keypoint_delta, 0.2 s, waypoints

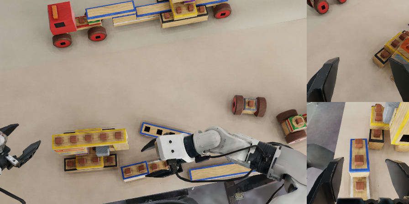R -13 854 138, -83 52 -21, -23 2 97, 55. L -285 809 190, 49 51 70, 82 0 -57, 62. Camera 929, 0 95 32, 100 0 0

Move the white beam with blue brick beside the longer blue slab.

R498502496500496493497497502 L499500501504501496498501503
